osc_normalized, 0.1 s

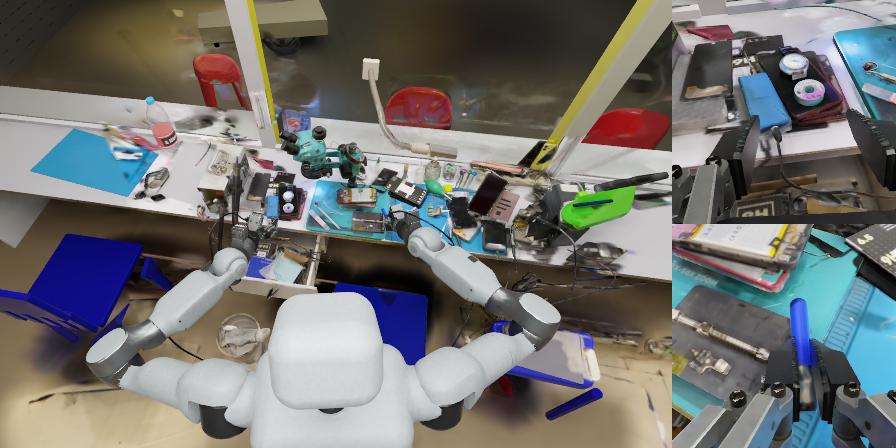R 661 -216 55, 74 22 -64, 29 -96 0, 12. L 630 219 111, 83 -24 -50, -27 -96 1, 56. Camera -107 -18 1215, 54 0 -84, -3 -100 -2

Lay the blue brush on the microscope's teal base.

[0.004, 0.088, 0.001, 0.004, 0.001, 0.092, 1.00, 0.000, 0.000, 0.000, 0.000, 0.000, 0.000, -0.14]
